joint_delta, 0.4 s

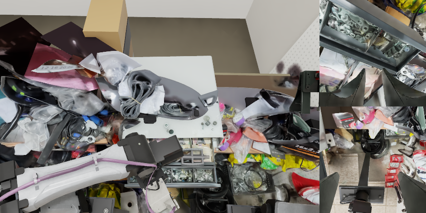R joints -10 85 111 -87 -6 -11, 273 -347 1467, 49 2 -87, 4 -100 -1, 87. L joints -64 84 65 -68 6 83, 128 92 1267, -7 -10 -99, -54 84 -4, 23. Camera -8 46 1953, 47 2 -88, 5 -100 1

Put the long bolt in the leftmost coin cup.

L516629562548421531495
